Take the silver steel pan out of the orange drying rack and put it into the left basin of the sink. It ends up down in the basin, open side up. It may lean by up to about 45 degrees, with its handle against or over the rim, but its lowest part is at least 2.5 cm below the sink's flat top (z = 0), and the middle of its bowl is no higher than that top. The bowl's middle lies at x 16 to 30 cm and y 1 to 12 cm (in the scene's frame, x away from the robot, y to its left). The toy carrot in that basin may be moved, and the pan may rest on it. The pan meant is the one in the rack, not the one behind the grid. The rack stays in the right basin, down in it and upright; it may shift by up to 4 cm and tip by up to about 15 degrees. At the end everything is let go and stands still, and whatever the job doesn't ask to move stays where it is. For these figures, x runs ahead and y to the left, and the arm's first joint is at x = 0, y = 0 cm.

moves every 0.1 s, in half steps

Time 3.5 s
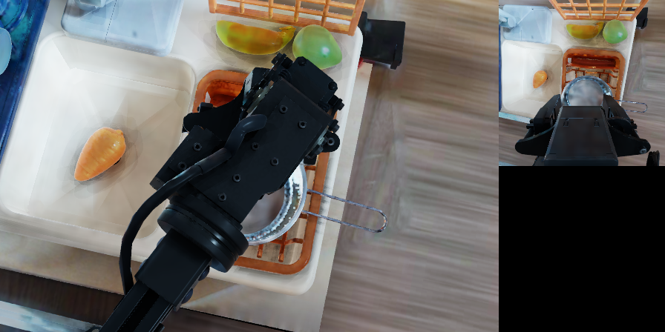C576 R500643290487597519402485511056

R523502489501484498492
R541502481503468499492
R558506475503466497495
R563512474501468498500
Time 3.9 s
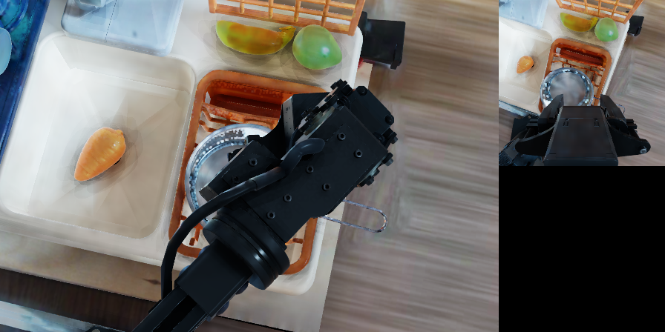C576 R509645286488597519401490489049

R541508481499480502500
R538512484499476502500
R543518482503464499500
R544524480502464501500
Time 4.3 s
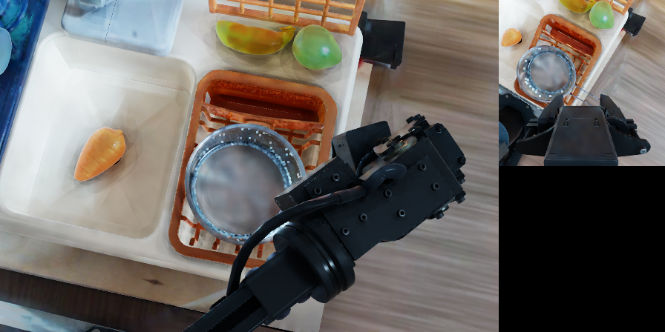C576 R518648282485597517406492468049

R535526485501464498500
R527524491503462497500
R524524494503462497500
R518524496503464497500
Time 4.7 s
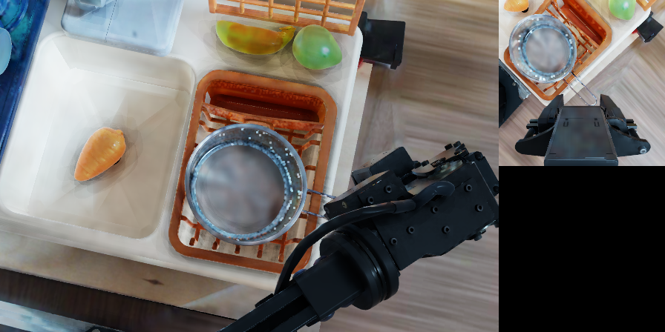C576 R522653279481597514419492442049

R518524498502464494500
R513522500502462494500
R509520503504462495500
R507510505503478497500
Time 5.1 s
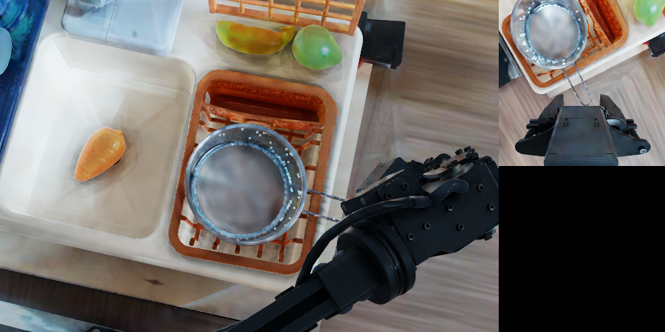C576 R524657279481597511436496423049

R503510503501480496500
R503514503502466494500
R503516503504462495500
R500516504504462495500
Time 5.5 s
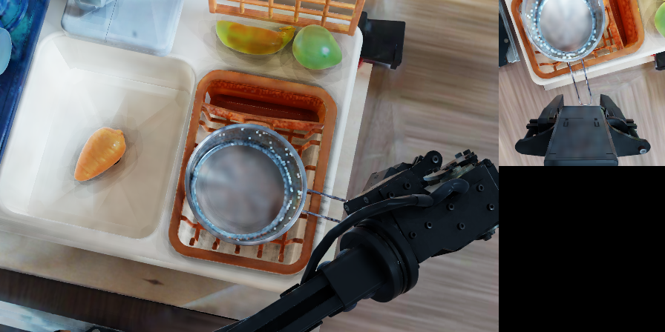C576 R524659278481598509454499411049

R500512506502462494500
R500510506502462494500
R502508505501476496500
R502504507501492498500
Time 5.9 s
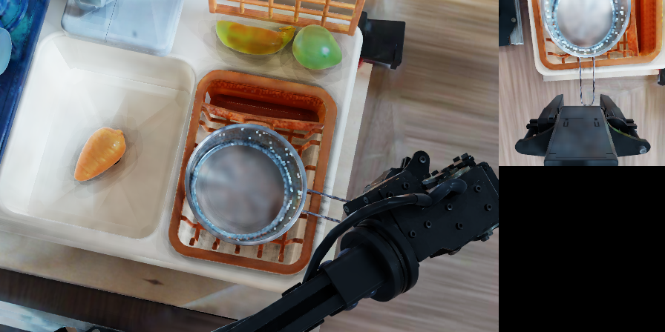C576 R525661277481598507471501404049

R500502506
R500502506
R502500507
R502500507
R500502504
R500500504
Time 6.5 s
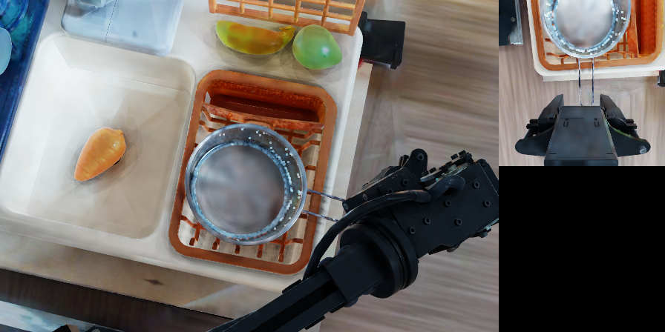C576 R525661278481598506472501404049

hold
hold
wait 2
R497514501
R497526503
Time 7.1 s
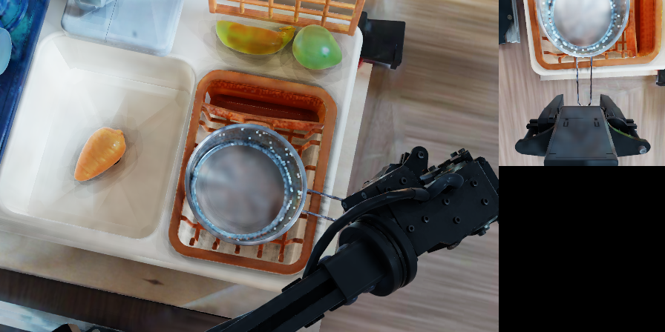C576 R525661278483598507472502404049

R493528502
R494524500
R496514500499500502460
R496506500499500502460
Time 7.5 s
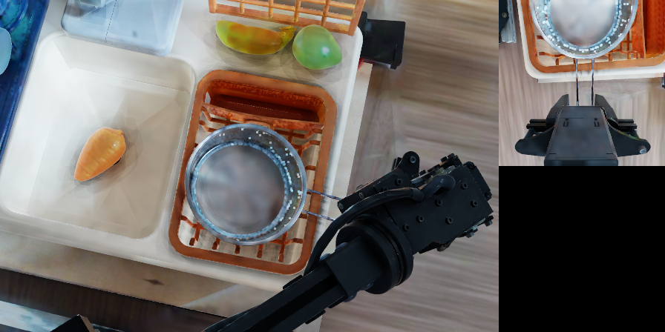C576 R524666278482598506472501404028

R496502499502500501465
R496502499502500501481
R498502499500500500481
R498502499500500500481
R499492502
R501482503
R501466503
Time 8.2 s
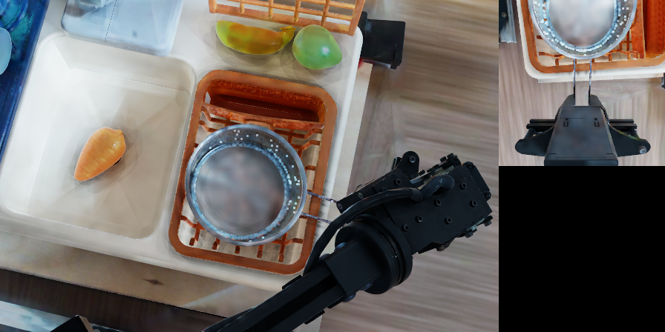C576 R525666279483598507473502404021

R497452501
R487442501
R480442501
R483464500
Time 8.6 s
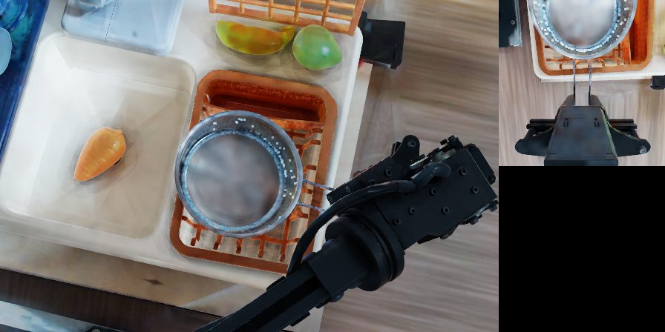C576 R523657279484598507474503403021

R492482499
R494490498
R494490498
R496490499
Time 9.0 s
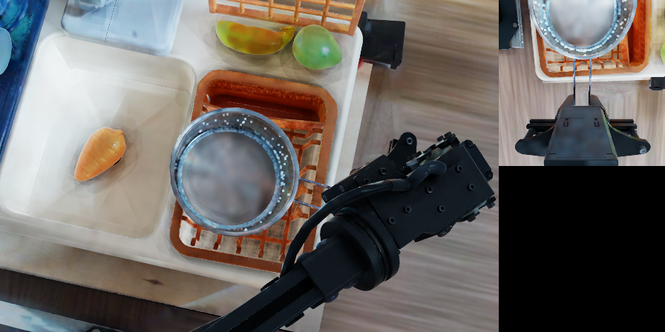C576 R522656279483598507474503403021

R498492499
R498496499
hold
hold
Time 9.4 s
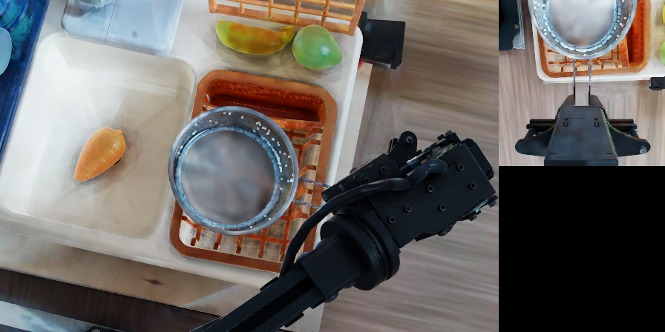C576 R522656279483598507474502404021

hold
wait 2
R479492509505496491490
R457482518509490482490
R443478526514482473490
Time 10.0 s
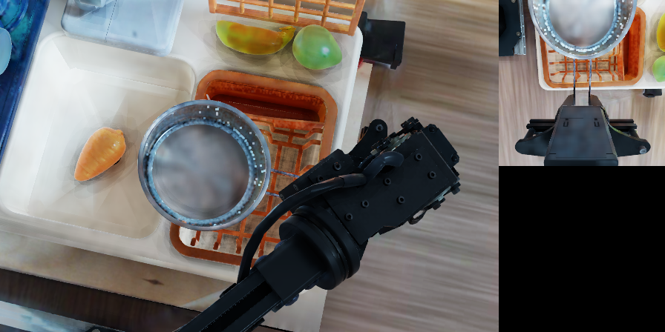C576 R516652281488599509479506403021

R443480528516482470490
R460486521513488477490
R459488523515486476490
R451488529517484470490
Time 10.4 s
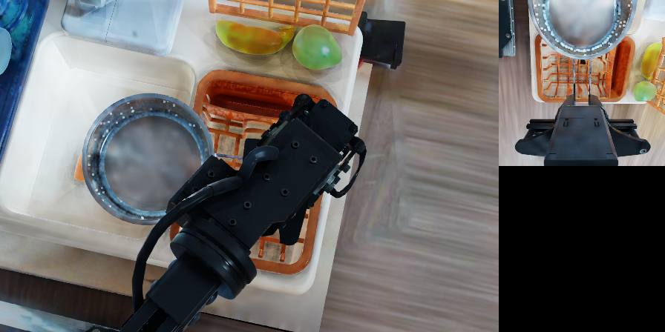C576 R506649286504599516490516402021

R461492520512486479490
R464494521515486478490
R459498525517484470490
R446504529521478467490
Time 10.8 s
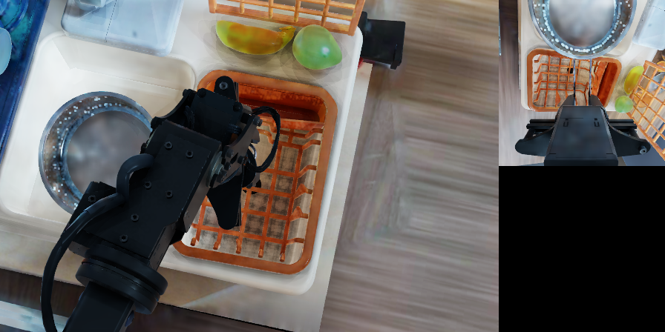C576 R497648289519595525503525403021

R450512526521478467490
R459524523517478470490
R467530520516480474490
R475528514513484481490
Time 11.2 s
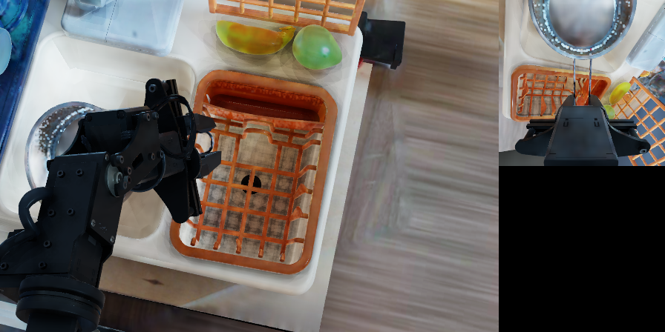C576 R490652293534587536520531407021

R485526512508488490490
R493524508505494498490
R498522506
R498520506
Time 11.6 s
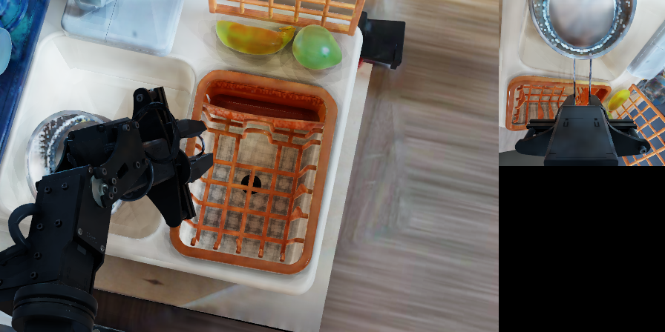C576 R489656293535585540523533408021

R498520506
R496518505
R495518507
R495518507
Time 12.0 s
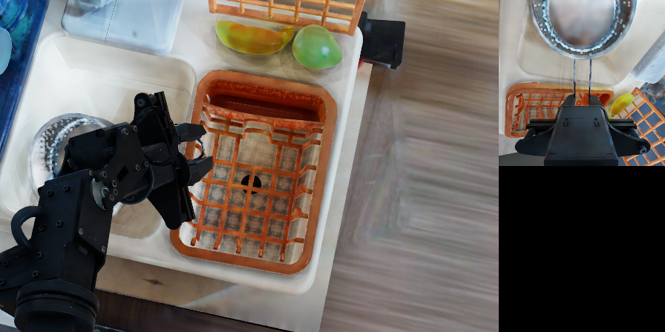C576 R489659293535585540522534408021

R498512506
R498506506
R498506506
R498506506
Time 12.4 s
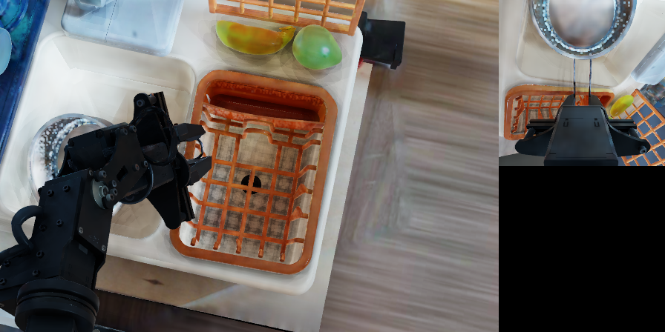C576 R489659293535585540523534409021

R498506506
R499504502
hold
hold
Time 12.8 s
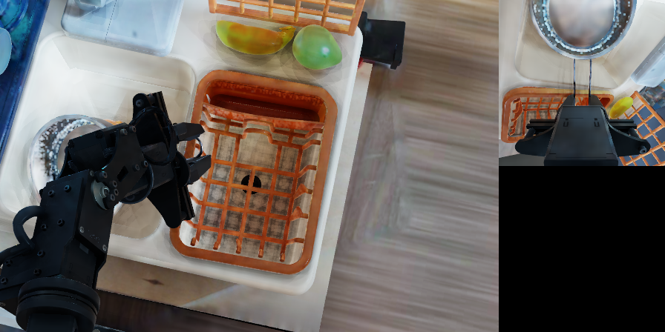C576 R489660294535585541524534409021

hold
hold
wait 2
R500498500500500500516
R500498500500500500516
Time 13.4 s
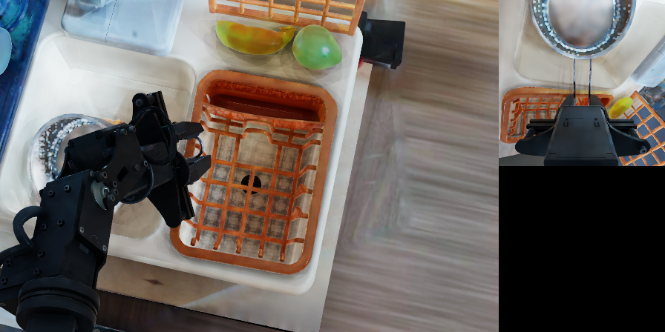C576 R489660294534584541524534409028

R500500500500500500513
hold
hold
hold
hold
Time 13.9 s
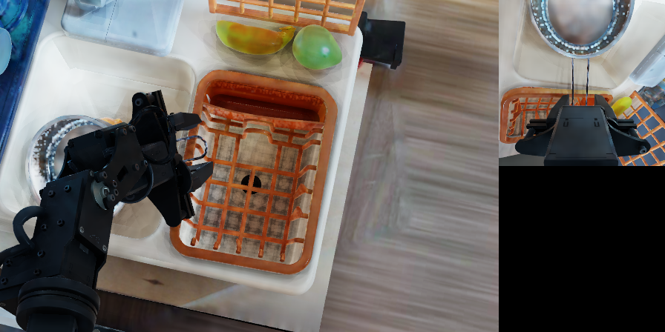C576 R489660294534584541524535409035

R496484492497500503516
R494468487493500506516
R497460484484502513510
R502454488476502519500
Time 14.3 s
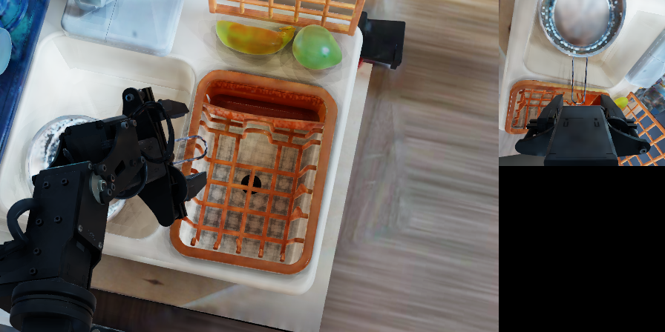C576 R487654293529589536525529408050

R509452488473504522500
R516450491473504522500
R522450493473502522500
R523450496475502523500
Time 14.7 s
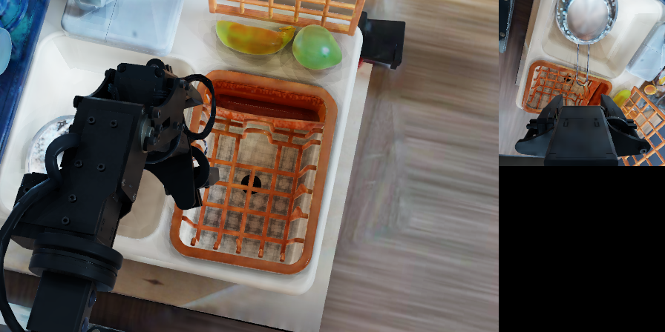C576 R490644291516597519521515403051

R514470497484502513500
R505490498494502504500
R500500496
R498498495
R498498495
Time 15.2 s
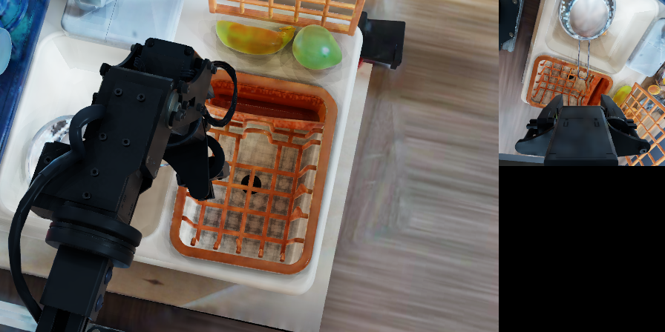C576 R492642291513598515519512403051

R500498496
hold
hold
hold
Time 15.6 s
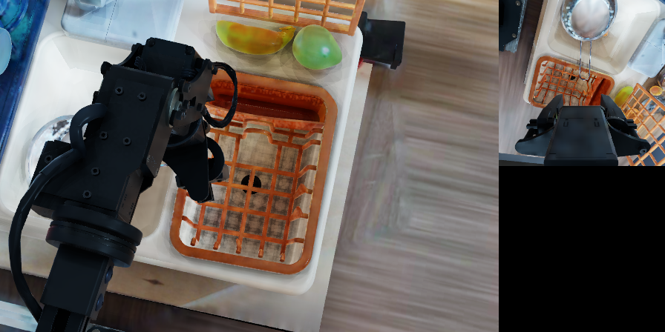C576 R492642291513598514519512402051

hold
hold
hold
hold
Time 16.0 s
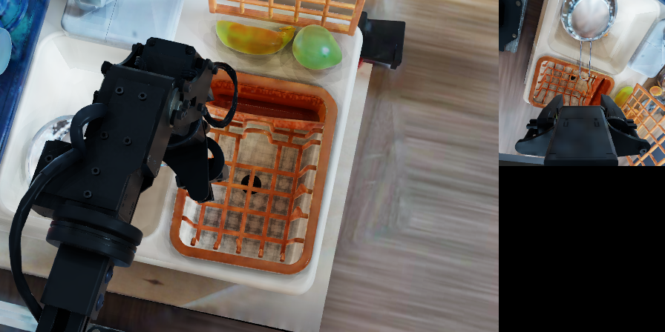C576 R492642291512598514519511402051

hold
hold
hold
hold
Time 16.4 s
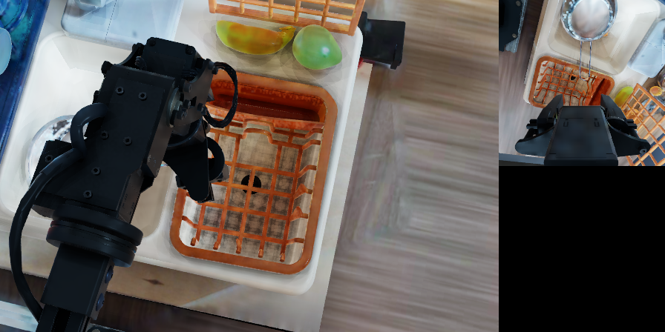C576 R492642291512598514519511402051

hold
hold
hold
